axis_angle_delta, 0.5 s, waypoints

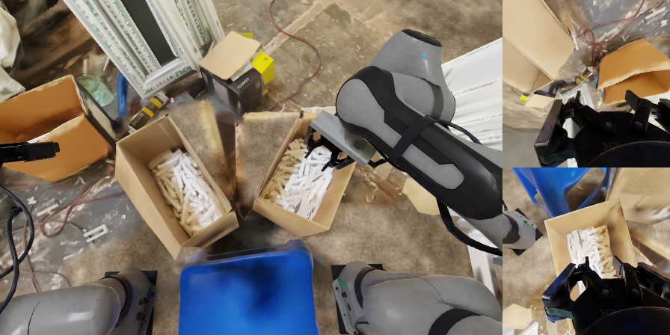R 343 -206 287, -28 29 -91, 68 74 3, 52. L 348 441 409, 49 0 -87, -3 100 -1, 88. Camera 127 -21 908, 31 -1 -95, -3 -100 0

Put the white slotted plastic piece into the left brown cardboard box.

right position: -0.1 0.8 -2.3; rotation: 0.61 -0.07 -0.79 1.6; gripper: 5.2
